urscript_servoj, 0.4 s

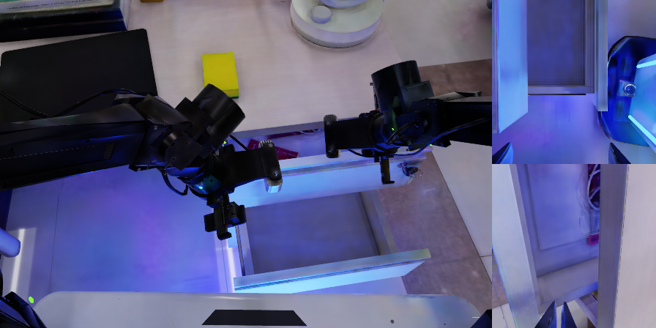R joints 17 101 52 -11 4 -79, 374 -203 9, 47 6 -88, 88 8 47, 3. L joints -44 96 57 -32 12 36, 224 37 46, 5 -38 -92, -99 -16 1, 60. Camera -35 18 616, 50 1 -87, 1 -100 0
servoj([0.2906, 1.7589, 0.8997, -0.1963, 0.0779, -1.3721]) # right
rq_move(246) # right
servoj([-0.7647, 1.6705, 0.9914, -0.5655, 0.2127, 0.6236]) # left
rq_move(79) # left

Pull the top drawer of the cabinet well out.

servoj([0.2626, 2.0260, 1.1710, -0.4047, 0.0259, -1.1876]) # right
rq_move(247) # right
rq_move(80) # left
